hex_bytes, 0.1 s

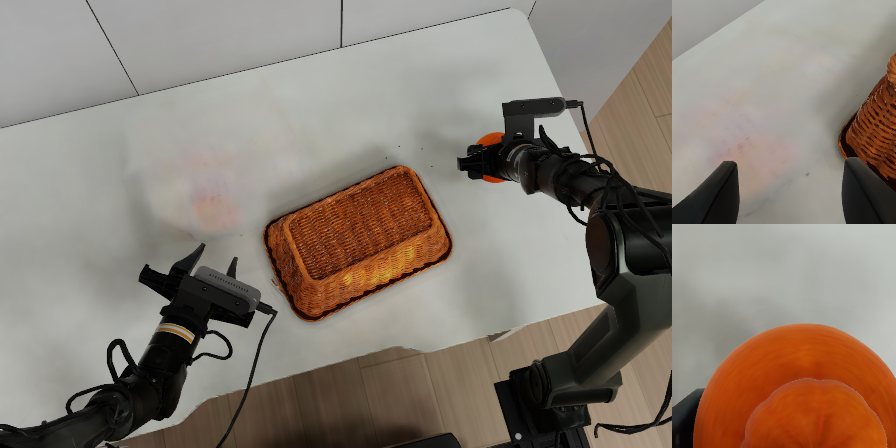R 272 942 451, -5 85 52, 100 0 9, 76. L -176 866 244, 22 44 87, 90 25 -36, 44. Camera 1013, 0 95 33, 100 0 0

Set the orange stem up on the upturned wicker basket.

82172F7478527F676E4C28008008008008008008FB
